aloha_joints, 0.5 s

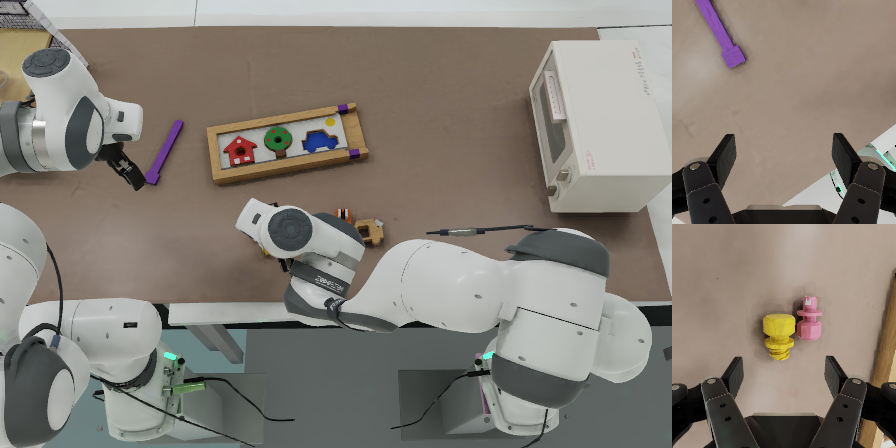R joints 142 22 -73 -134 9 155 -40, 237 112 75, 33 17 -93, 89 27 37, 73. L joints -4 -43 -4 -152 -3 110 44, 329 410 207, 1 0 -100, -69 -72 -1, 78. Camera -241 -13 1200, 42 0 -91, -1 -100 0
[-0.074, -0.751, -0.062, -2.650, -0.060, 1.926, 0.766, 0.89, 2.482, 0.392, -1.282, -2.331, 0.149, 2.713, -0.697, 0.84]

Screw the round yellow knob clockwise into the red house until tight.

[-0.074, -0.751, -0.062, -2.650, -0.060, 1.926, 0.766, 0.88, 2.333, 0.437, -1.130, -2.326, 0.199, 2.782, -0.714, 0.48]
